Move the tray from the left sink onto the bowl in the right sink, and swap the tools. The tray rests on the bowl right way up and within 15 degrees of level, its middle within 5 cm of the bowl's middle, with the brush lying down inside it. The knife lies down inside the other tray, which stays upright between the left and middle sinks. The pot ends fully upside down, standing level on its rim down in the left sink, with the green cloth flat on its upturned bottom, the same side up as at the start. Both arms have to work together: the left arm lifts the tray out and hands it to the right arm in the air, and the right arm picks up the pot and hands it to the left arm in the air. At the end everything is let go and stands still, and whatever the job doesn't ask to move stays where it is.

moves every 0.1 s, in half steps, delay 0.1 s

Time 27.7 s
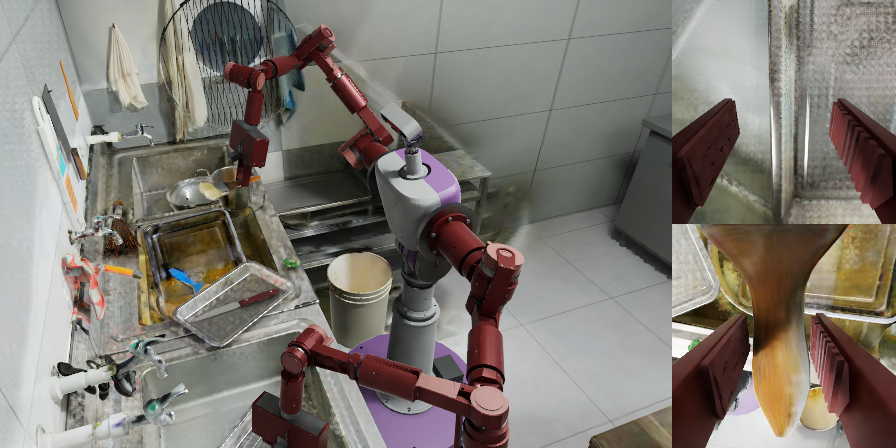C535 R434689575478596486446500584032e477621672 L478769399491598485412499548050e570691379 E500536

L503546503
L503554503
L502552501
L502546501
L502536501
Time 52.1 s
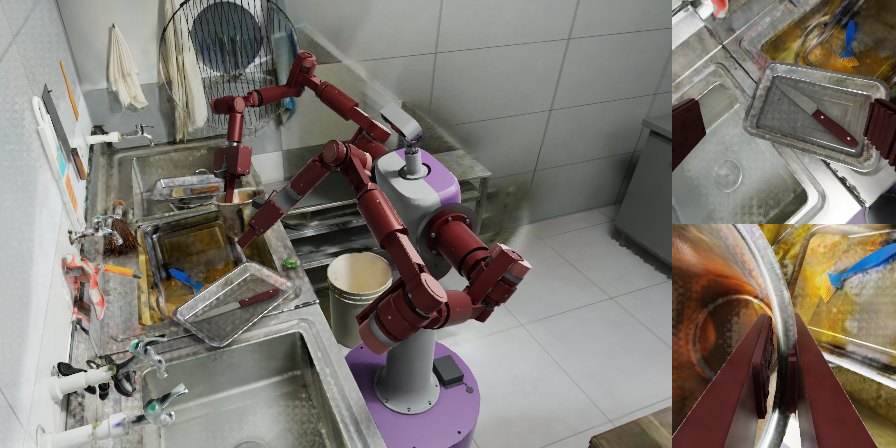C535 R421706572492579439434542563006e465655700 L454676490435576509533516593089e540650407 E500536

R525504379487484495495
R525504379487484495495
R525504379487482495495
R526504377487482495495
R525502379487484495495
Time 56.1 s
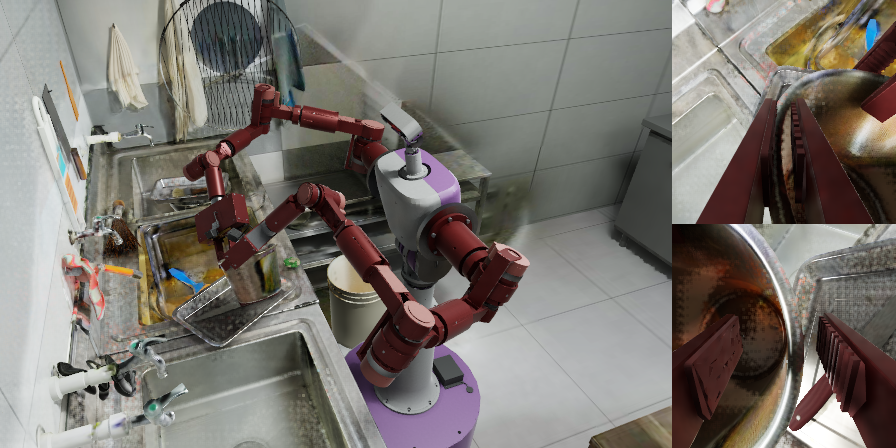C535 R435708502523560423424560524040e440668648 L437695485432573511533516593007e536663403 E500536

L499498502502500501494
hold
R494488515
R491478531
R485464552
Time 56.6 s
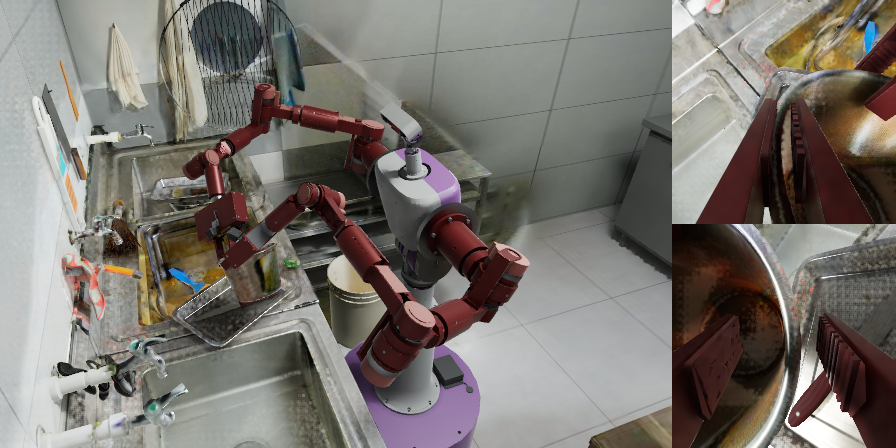C535 R434707504523560423424561524040e441667650 L437695486432572512533516593007e536663403 E500536

R479452569501500503500
R476460592507504511500 L497500490493506497494
R475472608511506517500 L494500481485512494494
R474486614514508520500 L492504471476522491494
R475494617516510525500 L489506462466528487494
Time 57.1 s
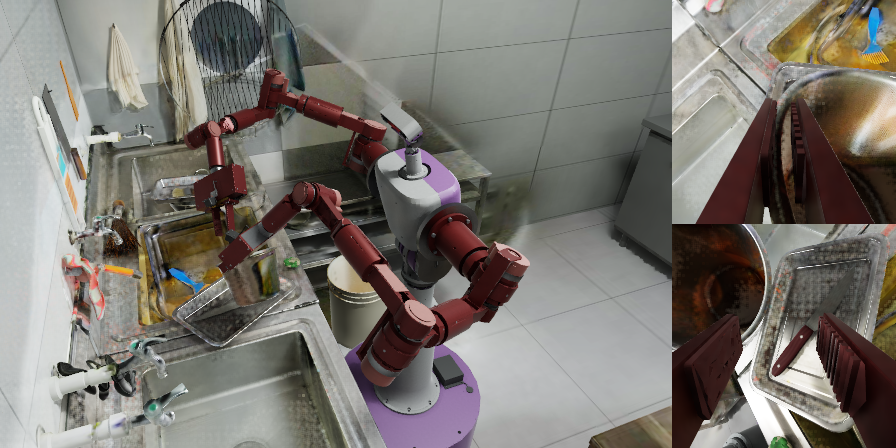C535 R429698526516566427420552529040e446660667 L436695482435575511540522589007e536663403 E500536

R478494620515510527500 L491508456463532486494
R477496619516510525500 L492510454459536485494
R477498619516510525500 L494516453459536485494
R477496618516508525500 L497520452459536485494
R477494618516508525500 L502524449457536484494
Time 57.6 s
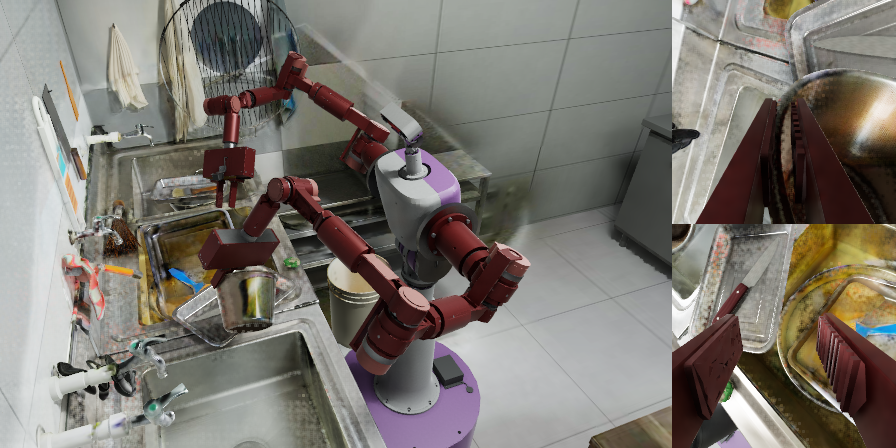C535 R423698558492578438413526543040e459652690 L434699470448585500570543558007e534659407 E500536

R479496614516510525500 L504526448457536484494
R483498598513508522500 L507530447459536485494
R484496584510506519500 L510534444459536485494
R489498558508504512500 L516536440457536484494
R493498536505504508500 L517538438456536486494
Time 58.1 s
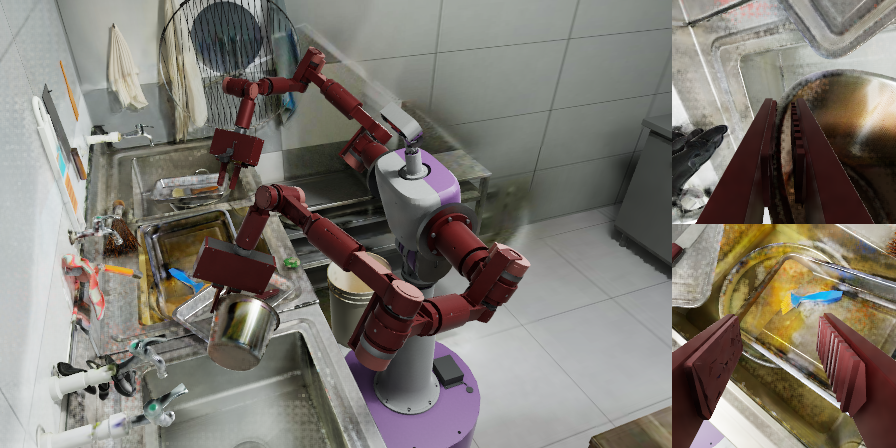C535 R418697585472582449414503551040e472652706 L435707456457588481589545510007e533658409 E500536

R498500518 L519540432456536486494
R498500506 L524542428457536484494
L525548422458536482494
L525554413456534482494
L522566412461524484494
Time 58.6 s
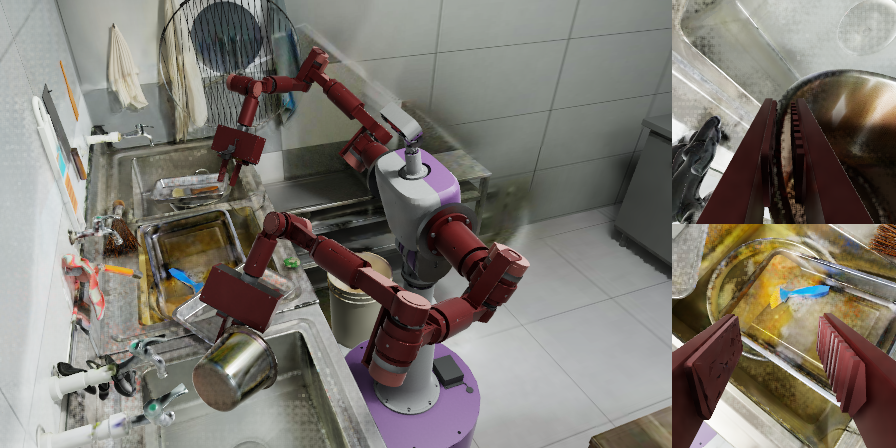C535 R418697589469582451415499552040e475653708 L441718437459582460589526462006e536660404 E500536

L517576414468516484494
L507586428478504485494
L498592442487492489494
L491596454495482492494
L486596463500474494494
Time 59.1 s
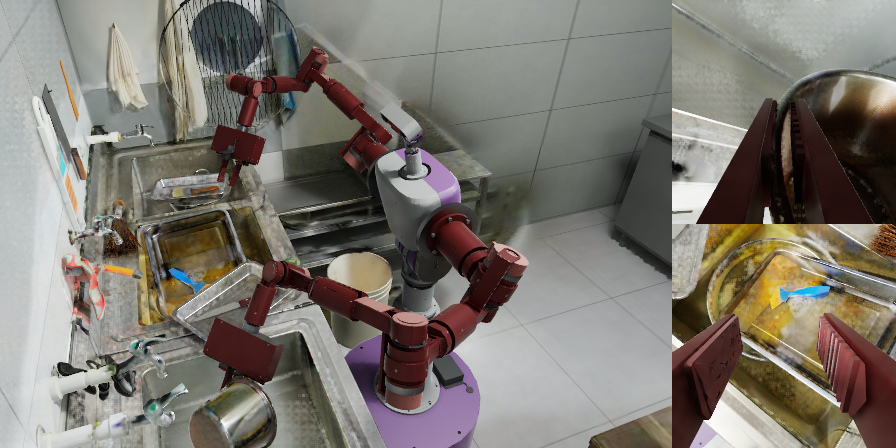C535 R418697589469582451415499552040e475653708 L443740417467576444589506455006e536669401 E500536

L482592468500476496494
L482590468497478497494
L476576461487488506494
L470564459476498512494
L467550456468506518494
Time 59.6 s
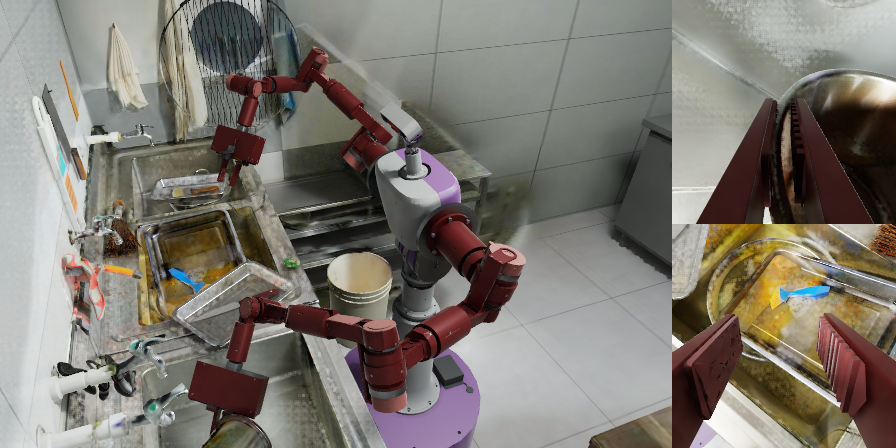C535 R418697589469582451415499552040e475653708 L437762407476572434596506472006e526680407 E500536

L462542452462512522494
L468538458465512519494
L473536464471510515494
L483534477480506508494
L496532492491502501494
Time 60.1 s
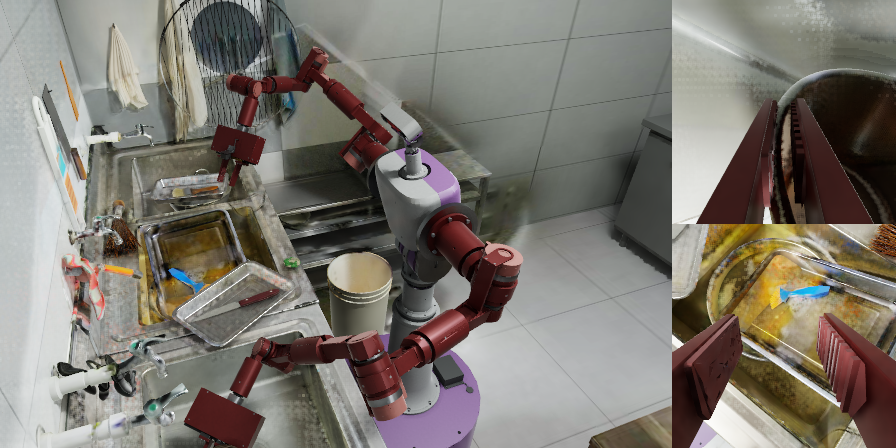C535 R418697589469582451415499552040e475653708 L429773396460545420592513462006e521691411 E500536

L498522499
L500514500
L500508500
L500502500
hold
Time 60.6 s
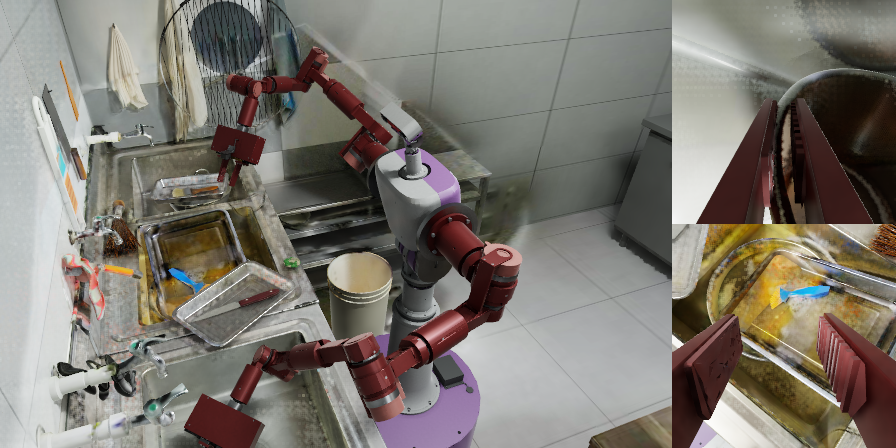C535 R418697589469582451415499552040e475653708 L428776396459542419591513461006e520694413 E500536

hold
L502502501495500502494
L503504503492500505494
L501504503494500504540
L500500500497500501540
L500500500498500499540
L500500500498500499540
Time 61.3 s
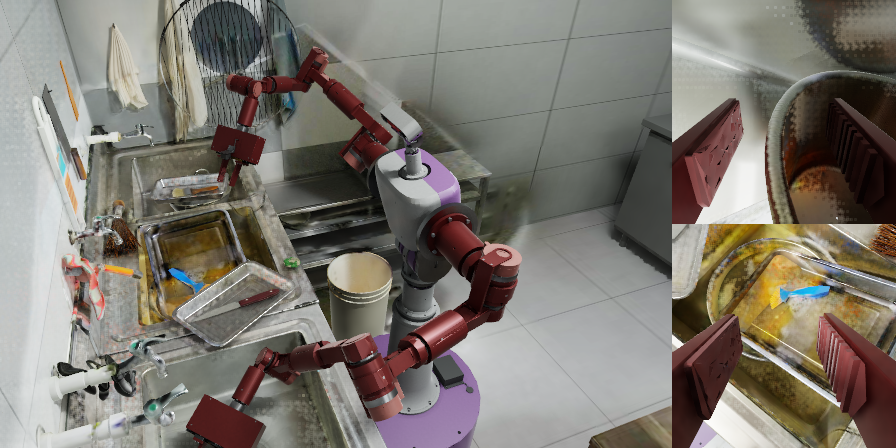C535 R418697589469582451415499552040e475653708 L428777396458538417591513461052e519695414 E500536

L502500501500502500533
L500498500499500502512
L501500498
hold
hold
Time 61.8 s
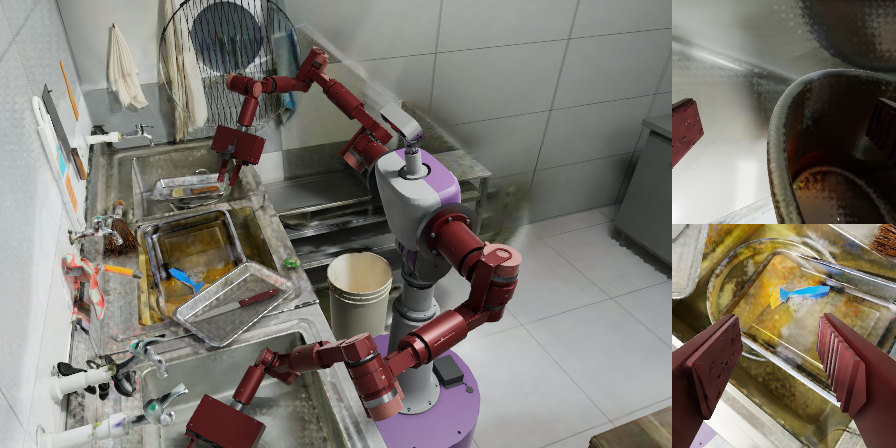C535 R418697589469582451415499552040e475653708 L428777396458537417591513460091e519695414 E500536

hold
L506504507507500494500
L513510511512500485500
L516514514515500482500
L516514514518500481500
L518512515520500482500
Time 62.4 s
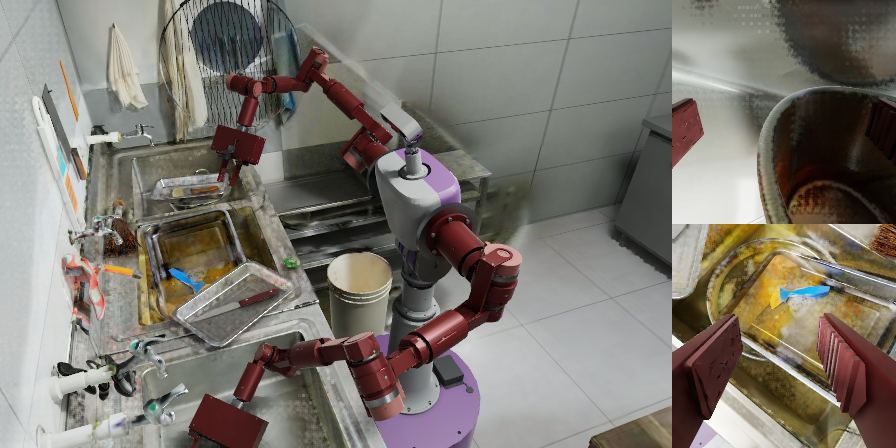C535 R418697589469582451415499552040e475653708 L431780398463549421592507461091e520693412 E500536

L520512516520500482500
L527512519521502484500
L533510521524502487500
L535508521523500489500
L537508522523500489500
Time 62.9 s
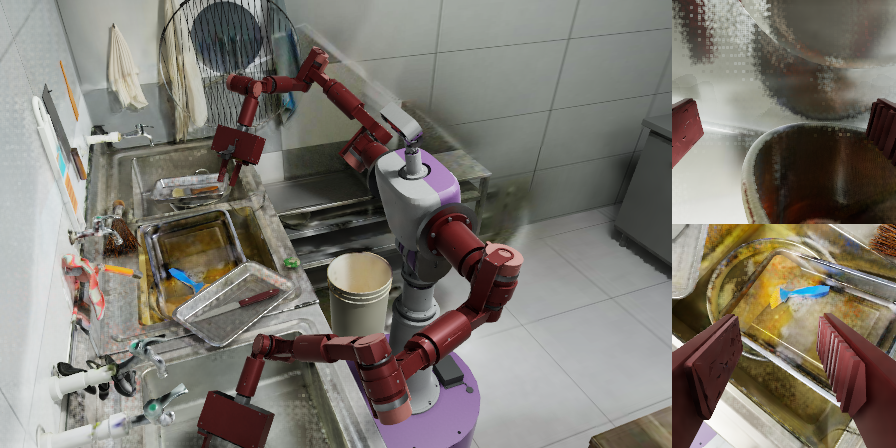C535 R418697589469582451415499552040e475653708 L438783404471569434592500460091e525688407 E500536

L540508525522500491500
L541506528520498492500
L541502528513498494500
L541502532508498496500
L541500534505496498500
